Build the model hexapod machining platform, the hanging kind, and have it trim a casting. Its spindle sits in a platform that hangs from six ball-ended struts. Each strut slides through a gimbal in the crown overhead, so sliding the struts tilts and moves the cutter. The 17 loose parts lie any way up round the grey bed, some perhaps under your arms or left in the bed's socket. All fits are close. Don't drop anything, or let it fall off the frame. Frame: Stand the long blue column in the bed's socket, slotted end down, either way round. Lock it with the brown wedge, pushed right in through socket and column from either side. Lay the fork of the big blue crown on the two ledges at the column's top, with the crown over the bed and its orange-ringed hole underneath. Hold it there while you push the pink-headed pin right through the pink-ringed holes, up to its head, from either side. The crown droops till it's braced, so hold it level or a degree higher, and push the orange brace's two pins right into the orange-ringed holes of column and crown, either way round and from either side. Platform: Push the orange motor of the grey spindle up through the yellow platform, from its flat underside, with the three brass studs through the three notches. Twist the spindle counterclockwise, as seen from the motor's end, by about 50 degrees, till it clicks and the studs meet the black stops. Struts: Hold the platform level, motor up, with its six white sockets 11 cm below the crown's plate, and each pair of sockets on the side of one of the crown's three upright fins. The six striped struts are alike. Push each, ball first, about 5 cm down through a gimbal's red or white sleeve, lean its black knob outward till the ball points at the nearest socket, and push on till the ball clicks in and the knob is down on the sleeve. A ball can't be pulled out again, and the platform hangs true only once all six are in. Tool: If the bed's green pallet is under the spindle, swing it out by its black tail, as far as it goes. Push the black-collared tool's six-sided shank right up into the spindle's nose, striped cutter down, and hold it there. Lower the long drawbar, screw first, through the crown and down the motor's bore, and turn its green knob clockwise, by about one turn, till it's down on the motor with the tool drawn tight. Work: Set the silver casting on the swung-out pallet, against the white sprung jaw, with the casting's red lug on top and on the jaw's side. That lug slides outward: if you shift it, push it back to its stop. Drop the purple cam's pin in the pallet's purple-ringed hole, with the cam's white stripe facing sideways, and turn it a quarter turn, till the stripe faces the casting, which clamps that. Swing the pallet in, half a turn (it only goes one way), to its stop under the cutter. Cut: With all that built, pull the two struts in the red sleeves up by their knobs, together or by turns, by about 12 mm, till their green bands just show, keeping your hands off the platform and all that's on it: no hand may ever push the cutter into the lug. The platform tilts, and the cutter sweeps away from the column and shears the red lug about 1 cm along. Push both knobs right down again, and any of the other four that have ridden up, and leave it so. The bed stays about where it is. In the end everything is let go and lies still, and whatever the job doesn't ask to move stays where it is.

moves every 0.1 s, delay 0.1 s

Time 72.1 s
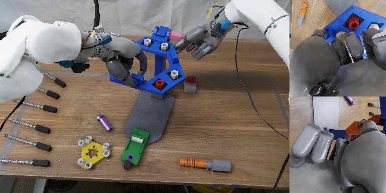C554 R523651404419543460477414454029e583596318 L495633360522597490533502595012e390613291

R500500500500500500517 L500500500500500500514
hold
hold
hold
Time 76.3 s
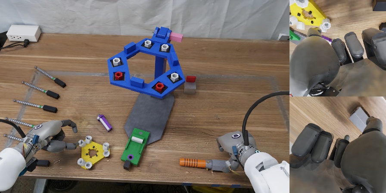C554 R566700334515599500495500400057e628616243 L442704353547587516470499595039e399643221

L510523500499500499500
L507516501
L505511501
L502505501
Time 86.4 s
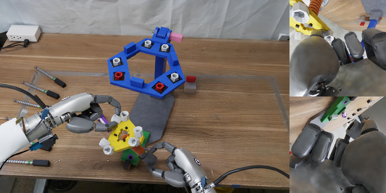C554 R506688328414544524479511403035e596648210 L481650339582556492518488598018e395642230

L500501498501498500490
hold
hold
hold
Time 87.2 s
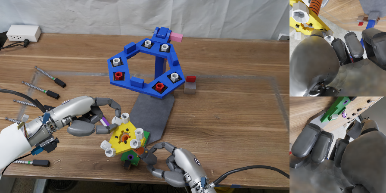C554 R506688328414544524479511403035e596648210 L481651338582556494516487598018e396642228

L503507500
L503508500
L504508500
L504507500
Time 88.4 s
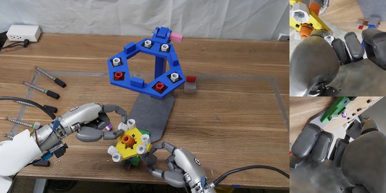C554 R506688328414544524479512403035e596648210 L485659339583556494516487598018e398645229

L504507501
L504507500
L504507500
L504507500
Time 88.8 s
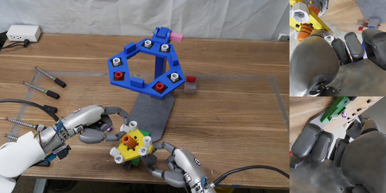C554 R506688328414544524479512403035e596648210 L486662339582556494516487598018e399646229

L503507500
L503507501
L504508501
L504507500
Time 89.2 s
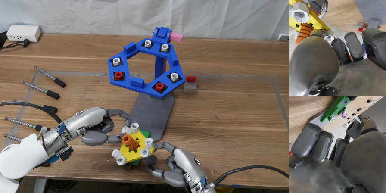C554 R506688328414544524479512403035e596648210 L487664339582556494516487598018e400647230

L504507500
L504507500
L504507500
L504507500
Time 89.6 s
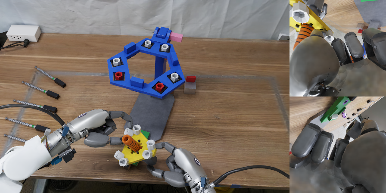C554 R506688328414544524479512403035e596648210 L489667339583556494516487598018e401648230

L504507501
L504507501
L504507500
L504507500
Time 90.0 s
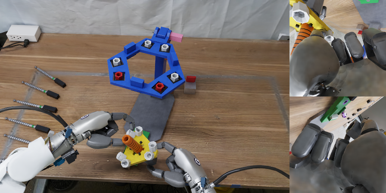C554 R506688328414544524479512403035e596648210 L490669339583556494516487598018e402649231

L504507500
L504507500
L504507500
L504508500
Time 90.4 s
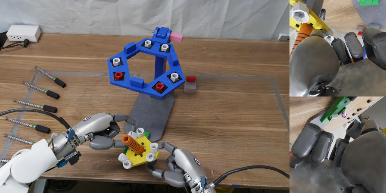C554 R506688328414544524479511403035e596648210 L491672339583556494515487598018e403649231

L504508499
L504508499
L504507499
L503505499
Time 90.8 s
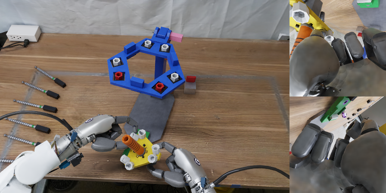C554 R506688328414544524479511403035e596648210 L492674340583556494515487598018e403650232

L502503499
L502502499
L502502499
hold
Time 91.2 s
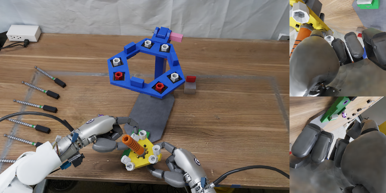C554 R506688328414544524479511403035e596648210 L493675340583556494515487598018e404651233

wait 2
R500500501498497501490 L502500500502503500490
R500499501497493501490 L503499501503507500490
R501498502497491499490 L504498501504509501490
R501498503497491499490 L504498502504509501490
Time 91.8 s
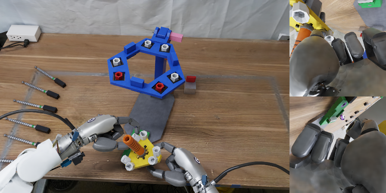C554 R506689327412544517484507402035e598648212 L493675340582556491521484597018e404651236

R501498503497491499490 L504498502504508500490
R501498503497491499490 L504498502505508500490
R501498503497491499490 L504498502505509500490
R501497503497492499490 L504498502504509501490
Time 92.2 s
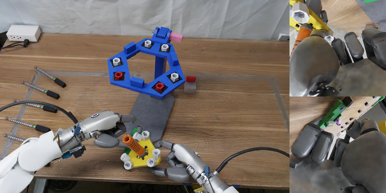C554 R506689328411545502498501400035e602647218 L495674340580557484534478592018e403652246

R501497503497492499490 L504497502504509501490
R501498503497491499490 L504498501504509500490
R501498503497491499490 L504498502504509500490
R501498504497491500490 L504498502505508500490
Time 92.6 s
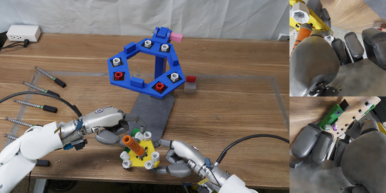C554 R506688328411545490508495400034e605647224 L496674340578559478544474586018e404652254

R501498504497492500490 L504498502505508501490
R501498504497492499490 L504498502504508501490
R500498504498495499490 L503498502502505500490
R500498504 L501499502
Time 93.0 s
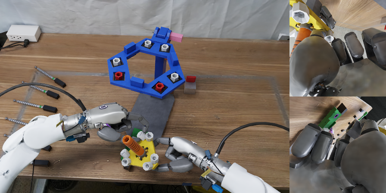C554 R507688329413545478520490402034e607647231 L498673341575560473553469579018e405651263

hold
hold
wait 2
R500500500500500500528
R500500500500500500528
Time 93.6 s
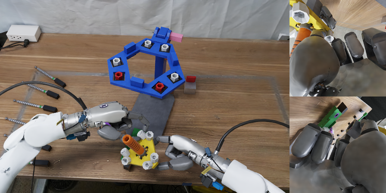C554 R507688329414545478520490403034e607647232 L498673341575560473553469579018e406651264

R500500500500500500523
L499498502
L499498502
L499498502
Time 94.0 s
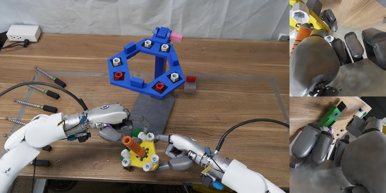C554 R506687329413545478520490403056e607647232 L498673340575560473554469579018e406651264

hold
R500500499498493500500
R499498499495487501500
R499496504494484500500
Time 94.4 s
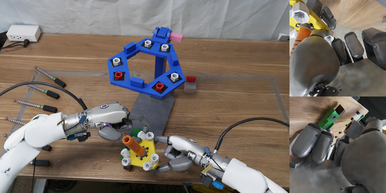C554 R506688327415543471527487404056e607647235 L498673340575560473553469579018e406651264

R499495506494483500500
R499494507494483500500
R498493507494483500500
R497493507495485501500
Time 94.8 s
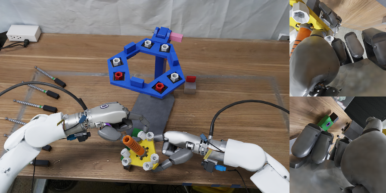C554 R506687327425539446549478416056e606649250 L498673340575560473553469579018e406651264

R496493507495487501500
R497495505497491501500
R497496505499494500500
R499498503499497500500
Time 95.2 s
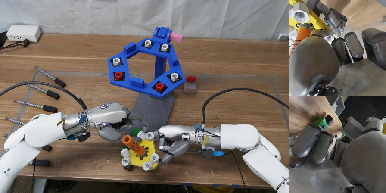C554 R505686328435534432562473427056e602650262 L498673340575560473553469579018e406651264

R499498502
hold
hold
hold
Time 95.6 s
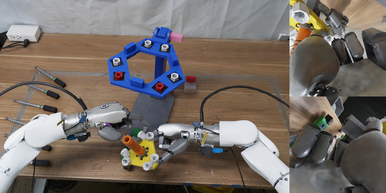C554 R505685328436534431563473427056e601650263 L498673340575560473553469579018e406651264

hold
R499500500501502501500
R498501500503504501500
R499501499502503501460
R501501499501501500460
R502500501500501500468
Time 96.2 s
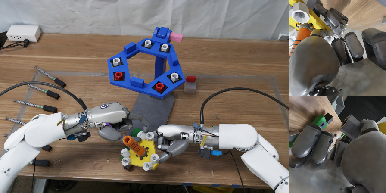C554 R504685328433534434561475425032e601650262 L498673340575560473553469579018e406651264

R502500501500501500471
R502500501501501500471
R501500501501500500471
hold
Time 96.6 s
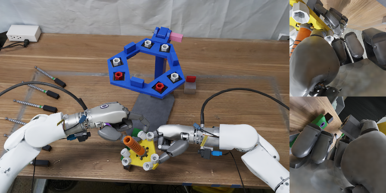C554 R504685328433534434561475425032e601650261 L498673340575560473553469579018e406651264

hold
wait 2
L499501500500500500519
L499501500500500500519
L500501500500500500516
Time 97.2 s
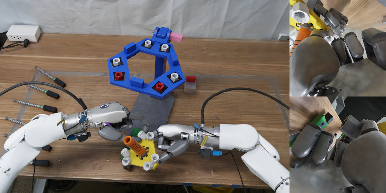C554 R504686328433535434561475425032e601650261 L498672340575560473553468579030e406651264

R499498500 L500502500
R499498500 L500502500
hold
hold
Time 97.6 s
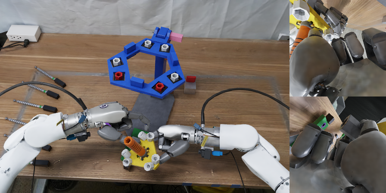C554 R504686328433535434561475425032e601650261 L498673340575560473553469579032e406651264

L492494503
L483487506
L465490508502498507500
L452497508503495514500
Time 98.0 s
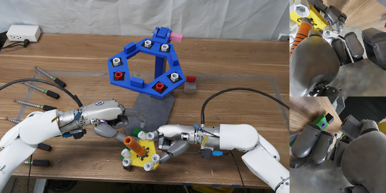C554 R504686328433535434561475425032e601650261 L493670342575561473553469579032e403649264

L444507507504492520506
L443516503504490524506
R499499507500504502490 L442520501504490525500
R499499513501508503490 L442518500504490525500
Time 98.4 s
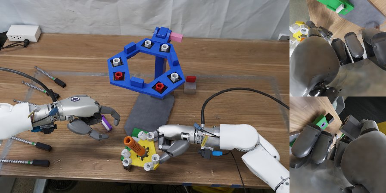C554 R504685330432534436560476424032e601651260 L468676346552584487551482584037e390637255

R499499521502514505490 L442519501504490525500
R498500526502517507490 L443518501505490524500
R497499531503520509490 L443519501505490524500
R497499534503522510490 L444518500504490524500
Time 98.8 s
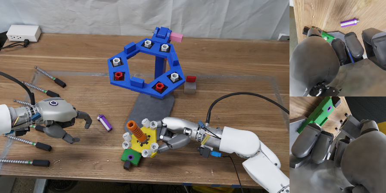C554 R504684339418531452545484412032e599653257 L447684347524597498544491589037e384629245

R497499535503523510490 L445518500504490524500
R496500535502523510490 L446518501504490524500
R496499535503523511490 L455519500503491519500
R495499535503523511490 L465519499502493515500
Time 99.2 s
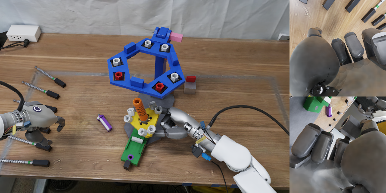C554 R503682357403519488512495401032e590659250 L422693350486599506531499595037e383627236

R495499536503523511490 L480521498501496509500
R494498536503523510490 L492522498500499503500
R494497531502519509490 L500518497
R494496525502515508490 L499513498
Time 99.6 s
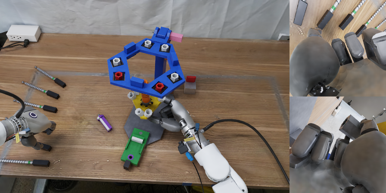C554 R503681371402507516484499401032e579663249 L416699350478597507527500596037e384628234

R495493517502511505490 L500506500
R494489511501507504490 L500504500
R495489504501503502490e499500500
R497492500e504500499
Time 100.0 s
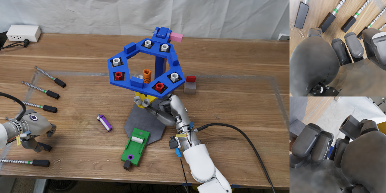C554 R502677378405499532468500405032e571665250 L416702349478597506527500596037e384628234

R497496498
R498498499
R498500498
R498502498
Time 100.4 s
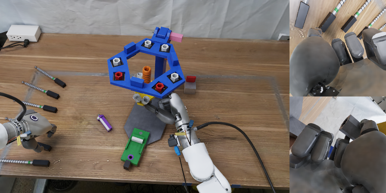C554 R502676378405499531469500405032e572665250 L416702349478597506528500596037e384628234

R498502498
R498502498
R498502498
R498502498
R499501498
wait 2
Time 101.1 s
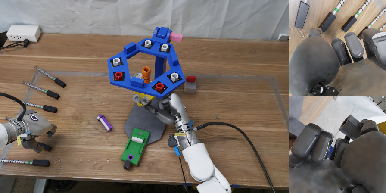C554 R501676377405499531469500405032e572665250 L416702349478597506528500596037e384628234

hold
hold
hold
R501499499
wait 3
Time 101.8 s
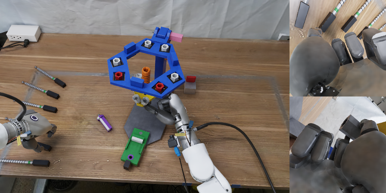C554 R501676377405499531469500405032e572665249 L416702349478597506528500596037e384628234

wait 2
L499511500
L497522499
L497527498499501500500
L498526498
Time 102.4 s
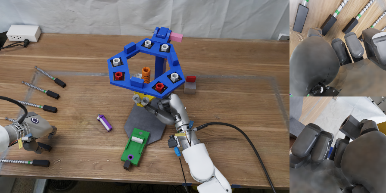C554 R501676377405499531469500405032e572665249 L415707350478597507528500596037e385629235

L499518499
L500513499
L500506500
L500503500
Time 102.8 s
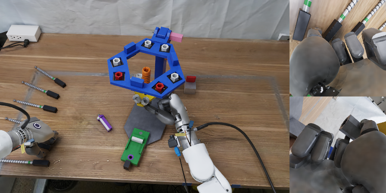C554 R501676377405499531469500405032e572665249 L414714350478597506529500596037e385630236

L500501500500500500462
L500500500500500500462
L501500499500500500488
L501500499500500500488
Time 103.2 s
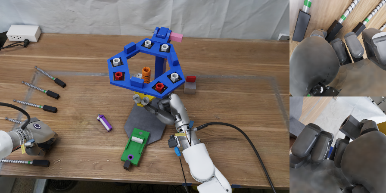C554 R501676377405499531469500405032e572665249 L414714350478597506529500596015e385630236

L500500500500500500488
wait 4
L500488500
L500476500
L504457503500501498490
L509446504499501496490
L515435506498502494490
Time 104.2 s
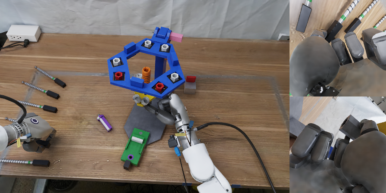C554 R501676377405499531469500405032e572665249 L416703349481598504529502596015e384627236

L520430506497503492490
L521427508498503491490
L520427509498502491490
L521428508497502491490
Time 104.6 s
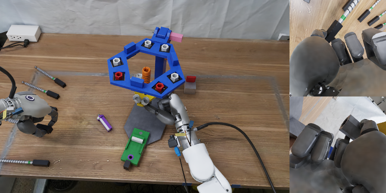C554 R501676377405499531469500405032e572665249 L426677349495600497532504595015e380620241

L521428509497502491490
L521428509498502491490
L521430508497502491490e496480526
L525431508496502490490e497477528
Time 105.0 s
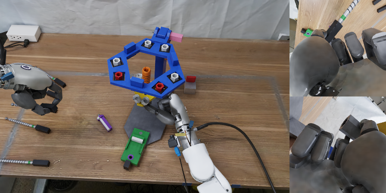C554 R501676377405499531469500405032e572665249 L437646350512599489537506593015e377609251

L529432509496502488490
L529435508495502488490
L529439507495502488490
L523450507496501490490e501475521
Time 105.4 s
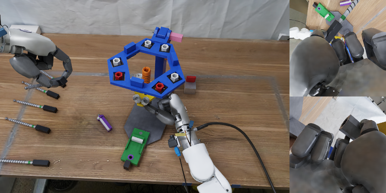C554 R501676377405499531469500405032e572665249 L451619351530593480542506590015e377598260

L518460507496501492490
L526456505495503490490
L533447504494503487490e508523544
L548441505492505481490e514531553
